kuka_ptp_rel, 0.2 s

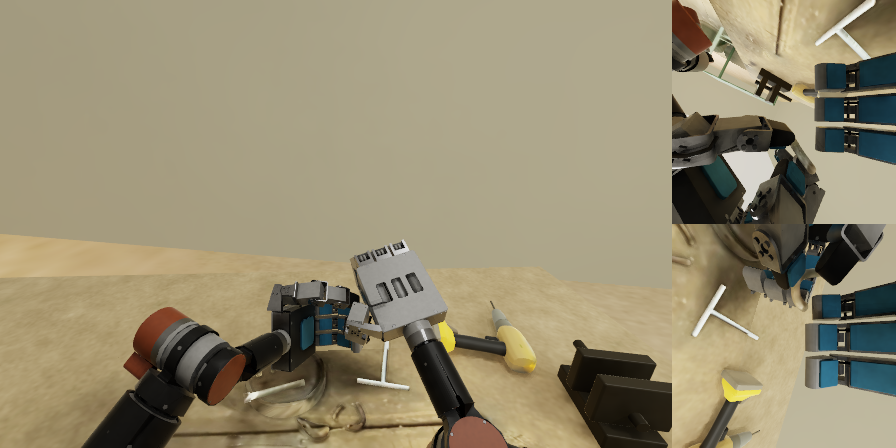R joints 147 -106 20 64 -66 -52 -98, 629 -58 187, 54 -3 -84, -80 28 -53, 11, tips -98 -68 134, -91 -99 128, -58 -101 111, -32 -116 106. L joints -131 -109 -63 79 11 -58 66, 634 -46 180, -18 -97 14, 54 -21 -81, 23, tips -100 69 133, -93 105 129, -65 118 126, -37 129 117. Torso joints 515. Base. Camera 113 0 547, 94 0 -35, 0 -100 0

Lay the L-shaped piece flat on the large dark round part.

R: GRIP(10.0)
R: SET_index({index_x 1.1, index_y 1.7, index_z -1.2})
L: PTP_REL {A1 0.00, A2 0.00, A3 0.00, A4 -0.01, A5 -0.01, A6 -0.07, A7 0.05}
L: GRIP(0.0)
L: SET_thumb({thumb_x 0.5, thumb_y 5.4, thumb_z -3.9})
L: SET_index({index_x 8.2, index_y -13.3, index_z -11.1})
L: SET_middle({middle_x 15.1, middle_y -27.5, middle_z -31.1})
L: SET_ring({ring_x 11.8, ring_y -24.0, ring_z -32.6})
